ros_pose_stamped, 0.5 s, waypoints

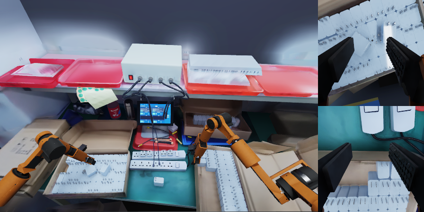R 492 -195 140, 4 10 -99, 99 -10 3, 51. L 443 369 208, 24 -10 -97, -35 -94 1, 46. Base. Camera 53 0 961, 73 0 -68, 0 -100 0
right_pose: {position: {x: 0.4916, y: -0.1946, z: 0.1397}, orientation: {x: -0.739, y: -0.671, z: -0.048, w: 0.025}}
right_gripper: {position: 0.0510}
left_pose: {position: {x: 0.4425, y: 0.3692, z: 0.2078}, orientation: {x: 0.976, y: -0.176, z: 0.127, w: 0.026}}
left_gripper: {position: 0.0464}
base: {forward: 0.0000, left: 0.0000, turn_left: 0.000}

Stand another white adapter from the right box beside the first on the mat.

right_pose: {position: {x: 0.5332, y: -0.2736, z: 0.1061}, orientation: {x: -0.743, y: -0.667, z: -0.055, w: 0.013}}
right_gripper: {position: 0.0518}
left_pose: {position: {x: 0.4421, y: 0.3691, z: 0.2073}, orientation: {x: 0.976, y: -0.173, z: 0.128, w: 0.022}}
left_gripper: {position: 0.0484}
base: {forward: 0.0000, left: 0.0001, turn_left: -0.001}
